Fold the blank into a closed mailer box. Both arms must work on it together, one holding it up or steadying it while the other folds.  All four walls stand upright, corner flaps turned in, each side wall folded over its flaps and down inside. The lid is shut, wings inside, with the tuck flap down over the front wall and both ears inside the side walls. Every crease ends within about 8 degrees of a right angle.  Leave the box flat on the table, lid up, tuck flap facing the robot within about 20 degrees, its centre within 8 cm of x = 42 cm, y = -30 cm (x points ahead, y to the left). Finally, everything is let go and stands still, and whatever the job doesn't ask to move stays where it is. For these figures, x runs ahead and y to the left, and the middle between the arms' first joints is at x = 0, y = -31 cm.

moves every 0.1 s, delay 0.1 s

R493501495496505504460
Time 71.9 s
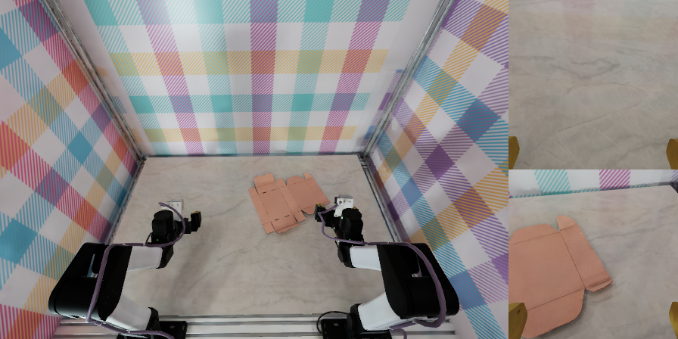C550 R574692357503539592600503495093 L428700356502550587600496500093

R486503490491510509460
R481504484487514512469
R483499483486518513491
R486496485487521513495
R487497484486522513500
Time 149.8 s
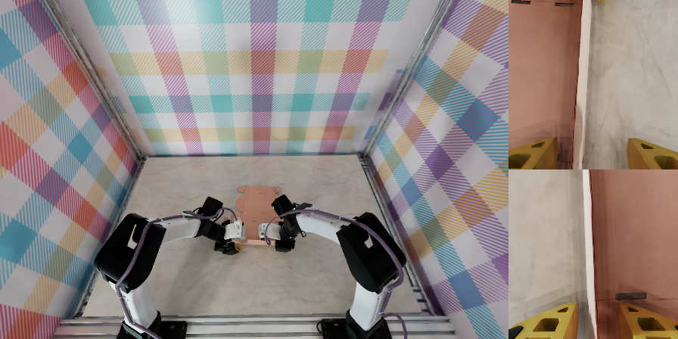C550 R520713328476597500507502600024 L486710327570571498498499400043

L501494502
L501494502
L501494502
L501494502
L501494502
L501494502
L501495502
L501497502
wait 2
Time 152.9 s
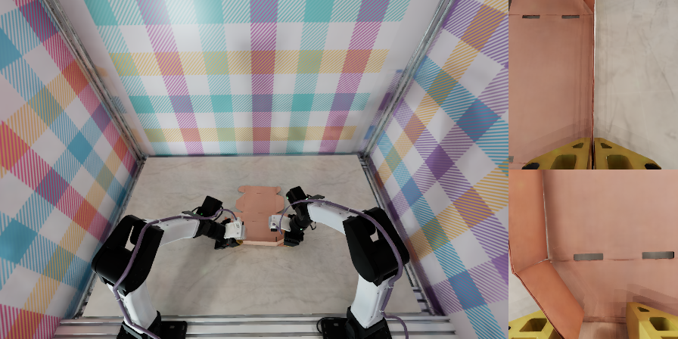C550 R527711334468595497508506600036 L486708328572569500496505400001

R477486517505499511500 L498502501
R475486518505499511500 L498502501
R476486519505499511500 L499502501
R479486517505500510500 L499502501
R481487515505500509500 L499502501
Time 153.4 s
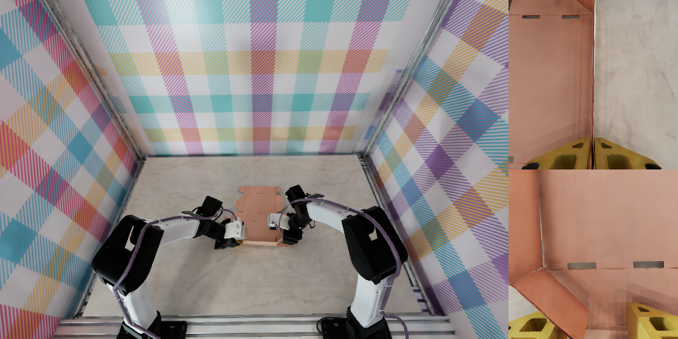C550 R526711335466594497507506600036 L486708328572569500496505400001

R482487514505500508500 L498502501
R482487514505500508500 L499502501
R482487514504500508500 L499502501
R482487514504500508500 L499502501
R482487514504500508500 L498502501
R483488513504500508500 L498501501
R483489512504500508500 L499501501
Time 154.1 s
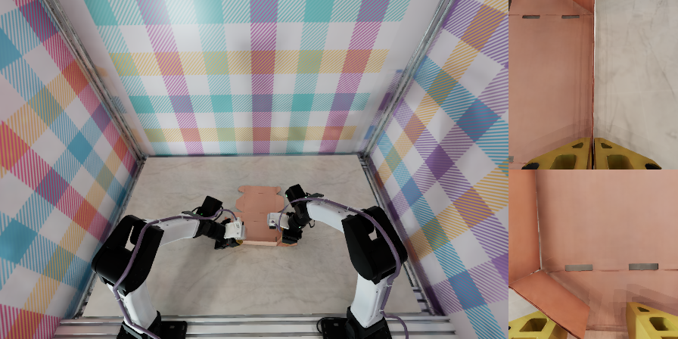C550 R525710336465594498507505600036 L486708328572570501496505400001

R485490511504500507500
R486491509503500507500
R487491509503500506500 L499502501
R487491508503500506500
R487492508503500506500
R487491509503500506500
R488492509503500506500
R488492509503500506500
R488492509503500506500
R488492508503500506500
R488492508503500506500
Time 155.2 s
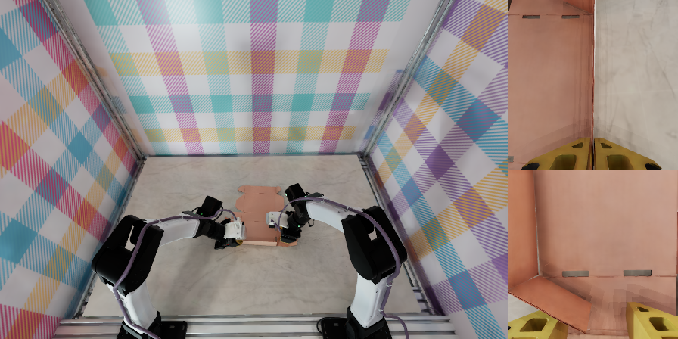C550 R524710337463593498507504600036 L486708328572570501496505400001

R489492508502500505500
R490493507502500505500
R491493507502501504500
R492494505502501504500
R492495505502500504500
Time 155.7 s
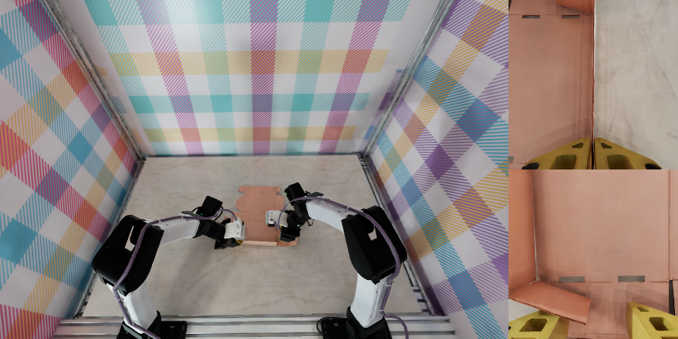C550 R523709338461592499506503600036 L486708328572570501496505400001

R493495504501500503500
R493495504501500503500
R490493505501500503500
R488491508501500503500
R488491508502500503500
R490493506501501503500
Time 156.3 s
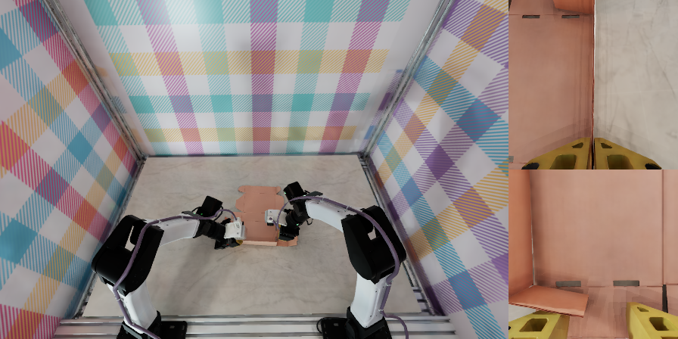C550 R522708339461592500506503600036 L486708328572570501496505400001

R496497500
R499499499
R500500498
R500500498
R500500497
R500499498
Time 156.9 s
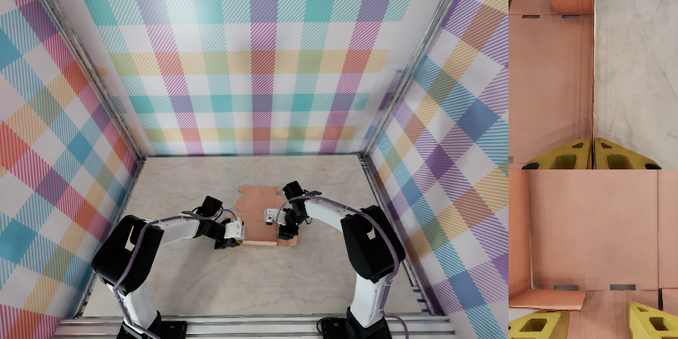C550 R521708339461592500506502600036 L486708328572570501496505400001

R499499498
R499499499
R499499498
R499498499
R499499498
R499498499
R499498499
R499498499
R499498499
R499498499
R499498499
R499497500
R499496501
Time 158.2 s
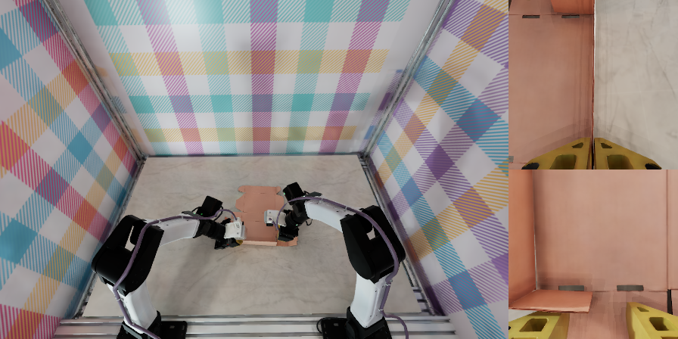C550 R521709338460592499506503600036 L486708328572570501496505400001

R499496502
R499496501
R499496501
R499496501
R499496501
R499496501
R499496501
R499496501
R500496501
R500496501 L500500499500500500539
R500496501 L500500499500500500539
R500497501 L501499498499501499525
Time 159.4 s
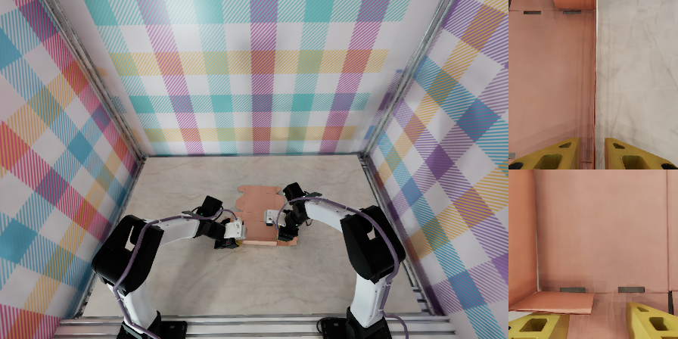C550 R521709338459591500506503600036 L486709329570571502497506400026

R500497501 L502498497
R500498500 L503497496498501497500
L503497496498501497500
L503497496498502497500
R501498499499500500500 L503497494497502497500
R501499497498500500500 L502498492496502498500
R508490495497500499500 L502488490495502498500
R515480495497500499500 L501477489494502499500
R515468500498500499500 L503465493495501498500
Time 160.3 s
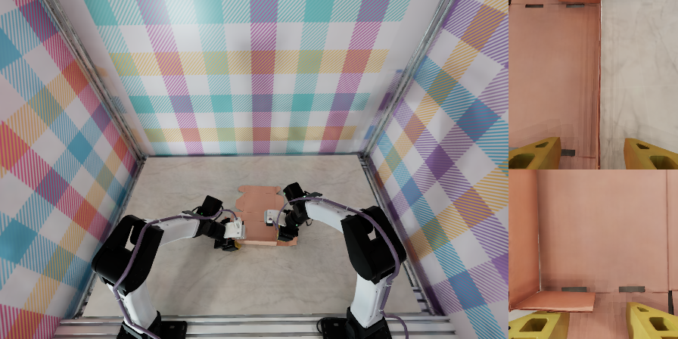C550 R521708338459591499507504600036 L485709329569573503497506400039

R511460505500499500500 L504455496498501496500
R503466514500504503500 L503460496500501496500
R501477517499509505500 L502471494499501496500
R503487516495515505500 L506483505497501499484
R503491517493519506500 L510488519496500501484
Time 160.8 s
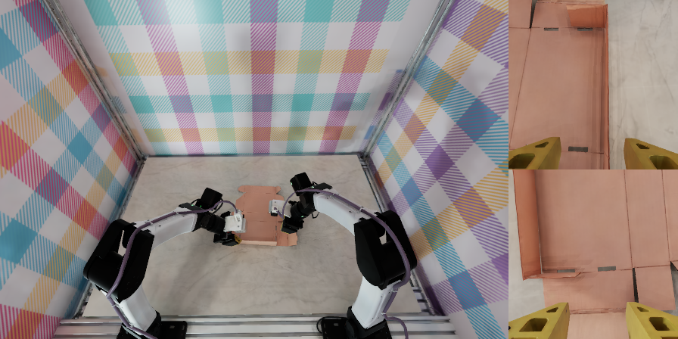C550 R524698341456590503512503599036 L486700331569573503497507400039

R501492515494515505500 L511489521497500500491
R500494517495516505500 L513506518496499501500
R500495520495517505500 L514519513495499501500
R500496519496515504500 L513518509495499501500
R500497523496516505500 L512524501495499501500
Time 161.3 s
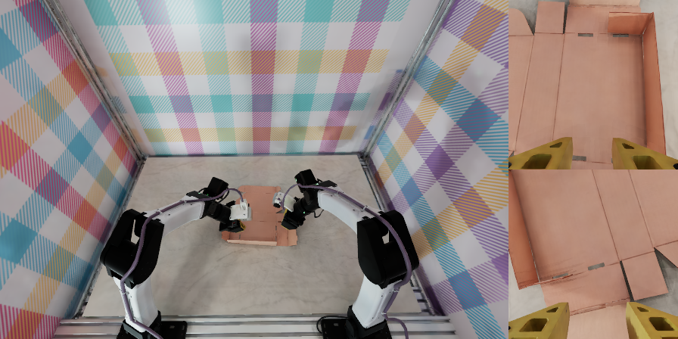C550 R526695345452588505531511594036 L489699342566575506499508400024

R500499525495518506500 L511527496496499500500
R499501522496515505500 L511522497497500499500
R500504524495516505500 L508516494496500498500
R499506525495518505500 L505506492496501497500
R500508529494521506500 L506503493498501496500
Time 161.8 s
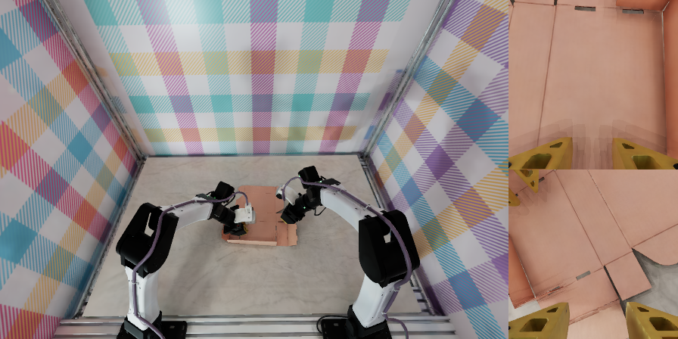C550 R526693349449585511548518586036 L491710343562578503501503400024

R501508531494523506500 L506506493498501496500
R501509531494524507500 L506509493498501496500
R501509532494524507500 L505513491497501496500
R501509532494524507500 L504516489496501497500
R502511531494524507500 L504516488496502497500
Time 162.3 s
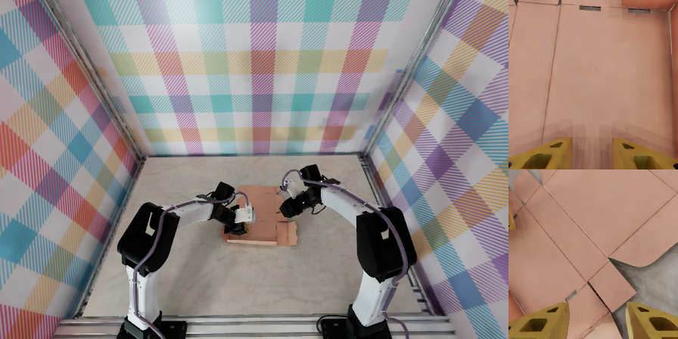C550 R527695357447583519569529567036 L492711344562578504501504400024

R502511531494525507500 L504512488496502497500
R503511531494525507500 L504508488496502497500
R503512531494525506500 L504505488497502497500
R505515531493525506500 L504504489497502496500
R506516532494526505500 L504504489497502496500
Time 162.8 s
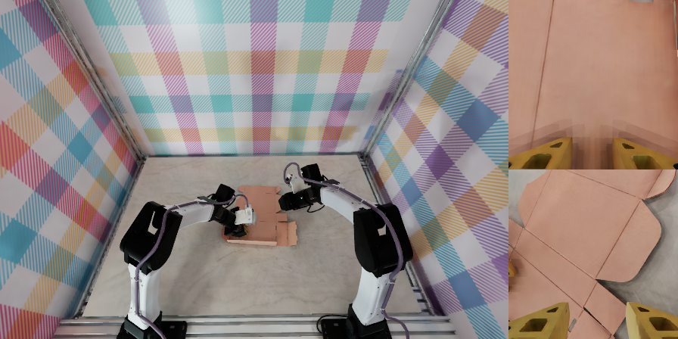C550 R527696363446580527581541542036 L491714343562578504502503400024

R507515533495526504500 L504504489497502497500
R507514534496526504500 L505504489497502497500
R507514532497524503500 L504504489497502497500
R507513530498520502500 L504504489497502497500
R507514524498517501500 L505504489497502496500
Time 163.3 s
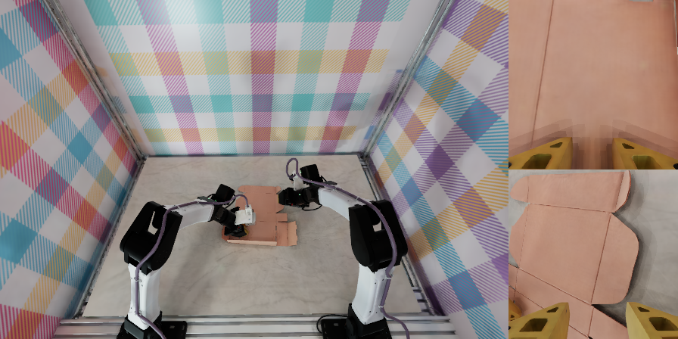C550 R528700369448578534585550515036 L491714343562578504502503400024

R506515519498515500500 L504504489497502497500
R506516516498513500500 L504504489497502497500
R505518512497513500500 L504504488497502497500
R505522509496512499500 L504504488497502497500
R505523507497509498500 L504504488497502497500
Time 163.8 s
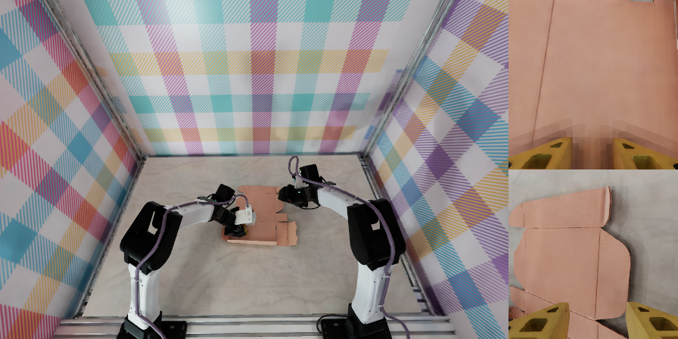C550 R528700372450577539584555500036 L491714343562578504502504400024

R506522507498506497500 L504504488497502497500
R507520507499504496500 L504504488496502497500
R506519507499503496500 L504504488496502497500
R506519506500503496500 L503504489496501497500
R505519506500503496500 L503504488496501497500
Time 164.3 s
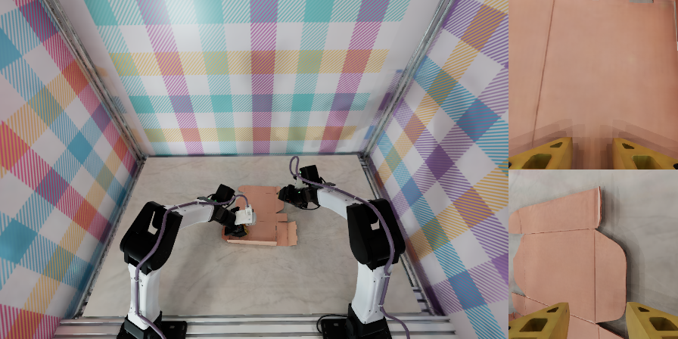C550 R529701372450577539583556495036 L492714343563578504501504400024

R505518506500503496500 L503504488496502497500
R506517507500502495500 L503504488496502498500
R506517507500502495500 L503504488496502498500
R506517507500502495500 L503504488496502498500
R506517507500502495500 L503504488496502498500
R506517507500502495500 L503504488496502498500
R506517507500502495500 L503504488496502498500
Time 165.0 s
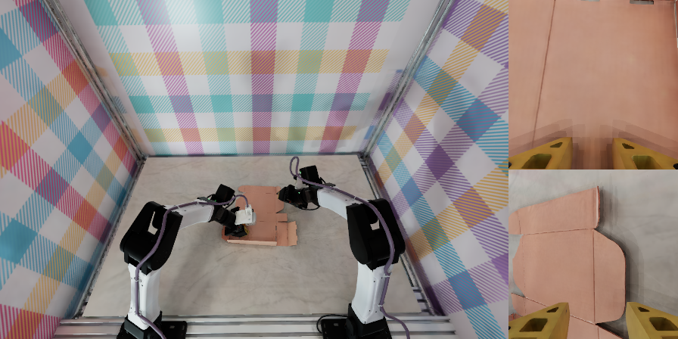C550 R529702372451577539583556494036 L492714343563578504502504400024

R504514506500502496500 L502504489496502498500
R503506506 L502504488496502498500
R501498506 L502504488496502498500
R500496506 L502504489496502498500
R499496505 L502504489496502498500
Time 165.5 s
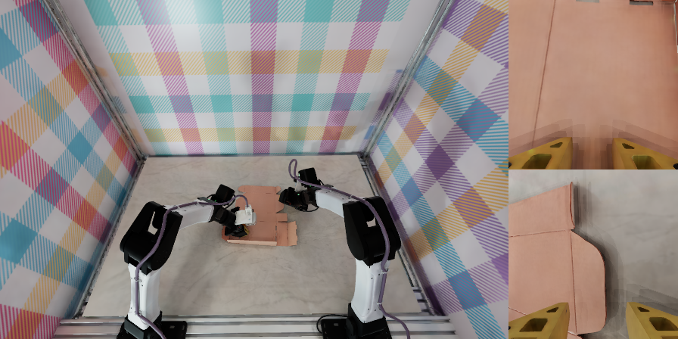C550 R530707372454580539585552491036 L492714343563577504502504400024

R499496505 L502504488496502498500
R499496505 L502504489496502498500
R499496505 L502504489496502499500
R499496504 L502504488496502499500
R499497504 L502504489496502499500
R499496504 L502504489496501499500
R499497504 L502504489496502499500
R497502506503500500500 L502505489496502499500
R494505508504500501500 L502506490496502499500
R493507508504501501500 L502506490496502499500
R493510504502500500500 L502507490496502499500
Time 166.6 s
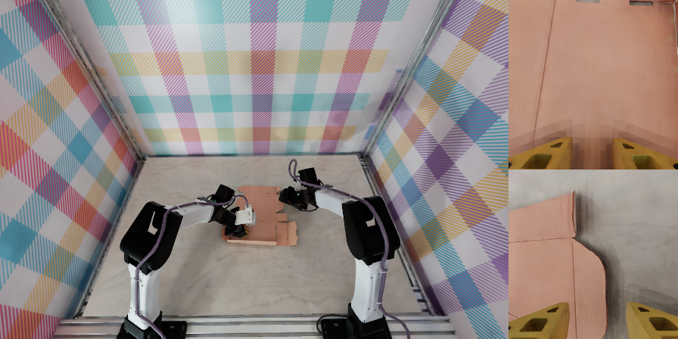C550 R530707374454579541585553493036 L492714343564577504502504400024

R493510500 L502507490496502499500
R493511497499500500500 L502508490496502499500
R494512496 L502508490496502499500
R495514494497500500500 L502509490496502499500
R495514494 L502509491496502499500
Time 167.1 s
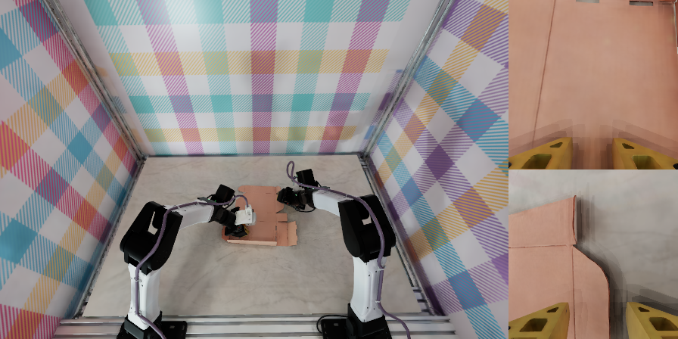C550 R529709376455578542585553493036 L492714343564577504502504400024

R496512494 L502509491496502499500
R496508494 L502509491496502499500
R497509493 L502509491496502499500
R497509493 L502509491496502499500
R497509493 L501509491496501499500
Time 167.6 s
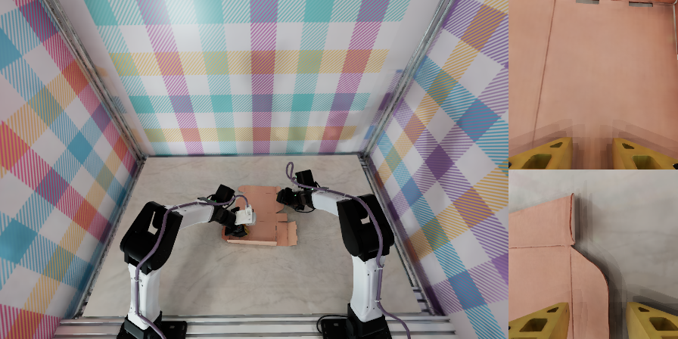C550 R528710376454578542585553493036 L492713343564577504501504400024

R497509493 L501509491496501499500
R498509493 L501509491496501499500
R498509493 L500509491496501500500
R498509493 L500509491496501500500
R498509493497500500500 L500509491496501500500
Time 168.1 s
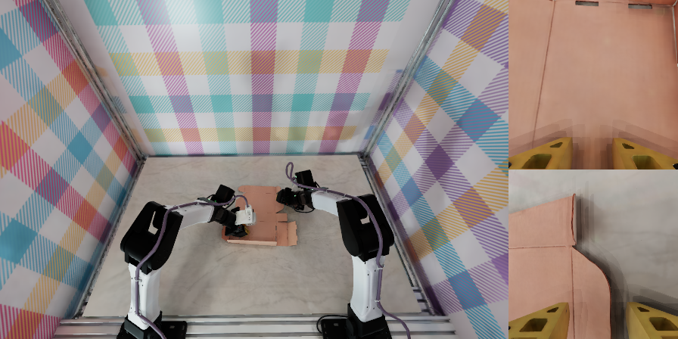C550 R528710376454578543584553493036 L492713343564576504501504400024

R499509493497500500500 L500509491496501500500
R499509493497500499500 L500509491496501500500
R499509493497500499500 L500509491496501500500
R499509493497500499500 L500509491496501500500
R499509493497500499500 L500509491496501500500
R499509493497500499500 L500509491496501500500
R499509492497500499500 L500509491496501500500
R499509492497500499500 L500509491496501500500
R500509492496500499500 L500509491496501500500
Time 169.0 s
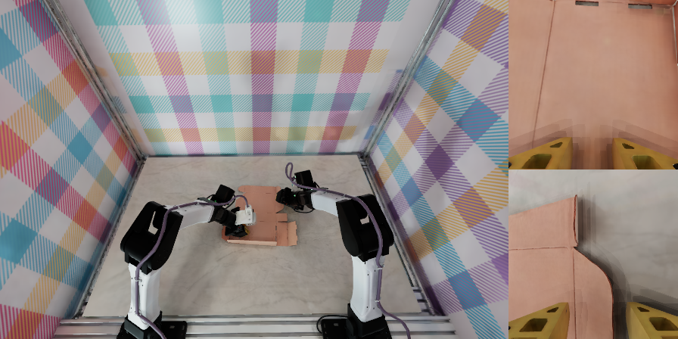C550 R528710376454578544584553494036 L492714343564576504501504400024

R501509492496500499500 L500509491496501500500
R501509492496500499500 L500509491496501500500
R501509492496500499500 L500509491496501500500
R501509492496500499500 L500509491496501500500
R501509492496500499500 L500509491496501500500
R501509492496500499500 L500509491496501500500
R501509492496500499500 L500509491496501500500
R501508492496500499500 L500509491496501500500
R501508492496500499500 L500509491496501500500
R501508492496499499500 L500509491496501500500
R501508492496499499500 L500509491496501500500
R501509492496499499500 L500509491496501500500
R501508492496499499500 L500509491496501500500
R501508492496499499500 L500509491496501500500
R501508492496500499500 L500509491496501500500
R501508492496499499500 L500509491496501500500
R501508492496499499500 L500509491496501500500
R501508492496499499500 L500509491496501500500
R501508492496499499500 L500509491496501500500
R501508492496499499500 L500509491496501500500
R501508492496499499500 L500509491496501500500
R501508492496500499500 L500509491496501500500
R501508492496500499500 L500509491496501500500
R501508492496499499500 L500509491496501500500
R501508492496499499500 L500509491496501500500
R497507492496500499500 L500509491496501500500
R494506492496500499500 L500509491496501500500
R490504493496500499500 L500509491496501500500
R487503493496499499500 L500509491496501500500
R489502494496499499478 L500509491496501500500
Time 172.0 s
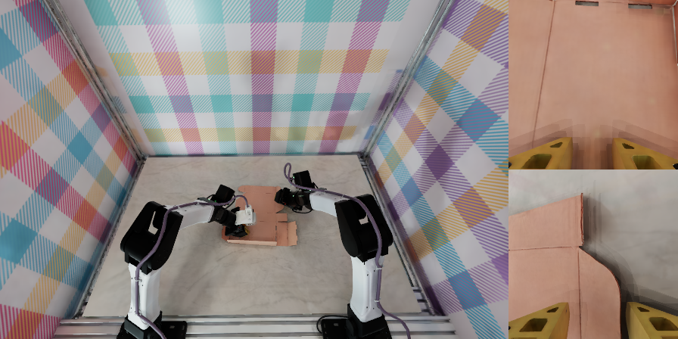C550 R526710376455578544584553493036 L492714343565576504501504400024

R491501495496499500478 L500509491496501500500
R493499498497500500487 L500509491496501500500
R494494502 L500509491496501500500
R495494502499500500486 L499509491496501501500
R496494502499500500486 L499509491496501501500
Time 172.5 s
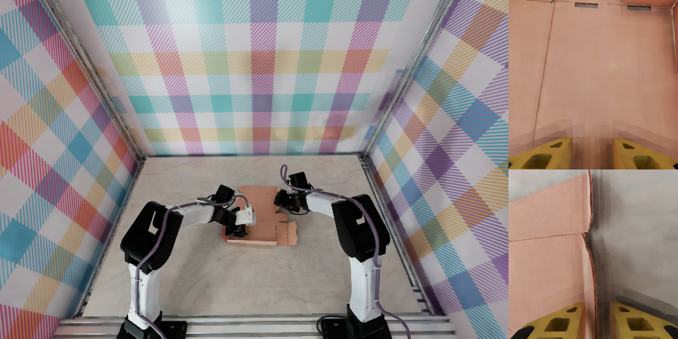C550 R523712374455579541585553492009 L493713343565576504501504400024

R501495502498501498500 L499509491496501501500
R507500501497503497500 L498509491496501501500
R509490498498503489500 L498508491496501501500
R511479496499504482500 L498509491496501501500
R510471494502504477499 L498509491496501501500
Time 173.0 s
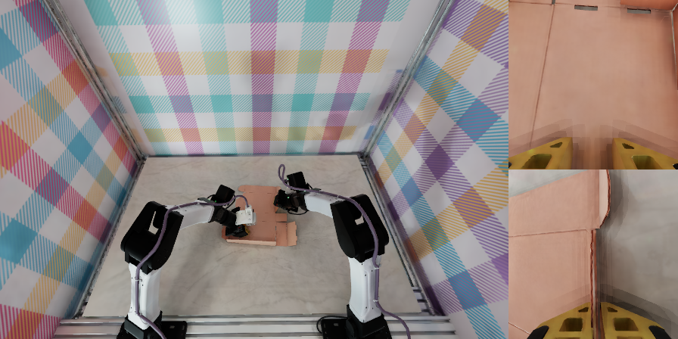C550 R522711374457580541586550493001 L493713343565576503501504400024

R509463492504504476499 L498509491496500501500
R506459492507503477499 L498509492497500502500
R502454494509502479499 L497509493497500502500
R499452495511501481499 L496509494497500503500
R497452494512501483499 L496508495497500503500
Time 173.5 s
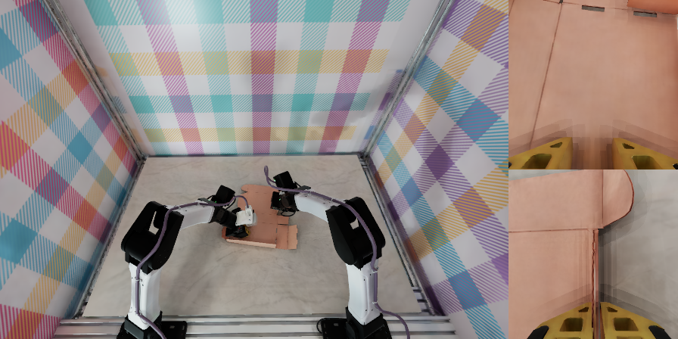C550 R523709371483588544596524490001 L493713342566575502500503400024

R496454491512501484499 L496508495498500503500
R495457489512500485499 L496509495498500503500
R494463489509500488499 L496509495497500503500
R493469490507499492499 L496508495497500503500
R493474490505498495499 L496508495497499503500
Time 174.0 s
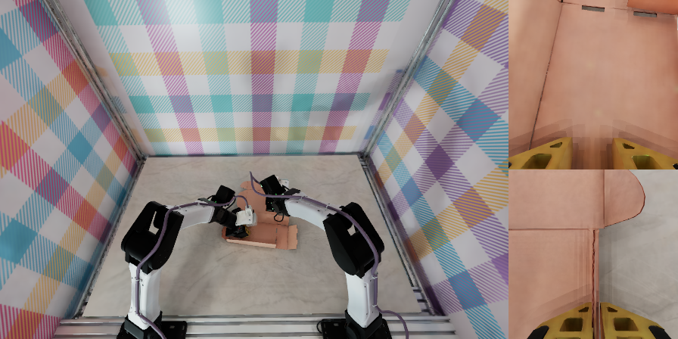C550 R521702367505583555599501489001 L493713342566575502500503400024

R492476490504497497499 L496509495497499503500
R490478491502496500499 L496508495498500503500
R489479491500495502499 L496509495498500503500
R489480492500495504499 L496509495497500503500
R489480492500495504499 L496509495497500503500
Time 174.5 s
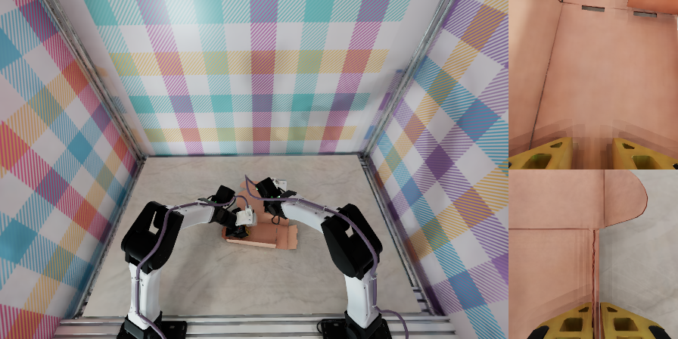C550 R521701367511581558599496487001 L493713342566575502500503400024

R489480492500495504499 L496508495497500503500
R489480492500495504499 L496508495497499503500
R489480492500495504499 L496508495497499503500
R489480492500495504499 L496509495498500503500
R489480492500495504499 L496509495498500503500
R489480492500495504499 L496508495498500503500
R490482493500496504499 L496508495497500503500
R492486498500497503499 L496509495497499503500
R495489504502498503499 L496509494497499503500
R496489508503499503499 L496509494497500503500
